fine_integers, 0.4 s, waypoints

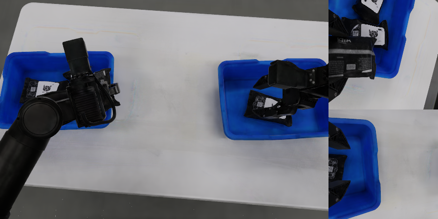R 473 -197 127, 16 45 -88, 99 -2 17, 59. L 469 230 106, 45 15 -88, 35 -94 2, 69. Camera 142 24 883, 35 3 -94, 8 -100 0
47260,-19703,12749,-19955,-20423,-6620,5855,46872,23000,10639,-29282,-5380,-7530,6867

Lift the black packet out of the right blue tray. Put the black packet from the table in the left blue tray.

48808,-27788,9776,-20624,-19273,-5131,9668,48093,37450,10235,-29440,-4393,-7578,5017
